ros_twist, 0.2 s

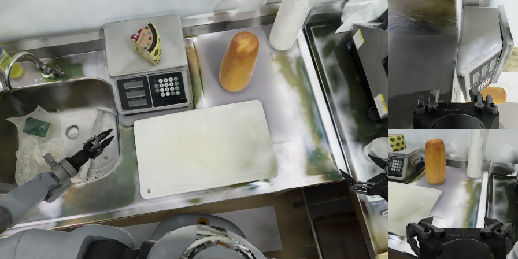R 349 -416 462, 70 46 -55, 55 -84 0, 102. L 392 406 252, 80 -57 -19, 16 -11 98, 62. Camera 87 41 1405, 30 4 -95, 13 -99 0

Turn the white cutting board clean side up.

right_twist: {linear: {x: 0.131, y: 0.140, z: -0.078}, angular: {x: 0.02, y: 0.01, z: 0.64}}
right_gripper: {position: 0.102}
left_twist: {linear: {x: 0.000, y: 0.000, z: 0.000}, angular: {x: 0.00, y: 0.00, z: 0.00}}
left_gripper: {position: 0.063}
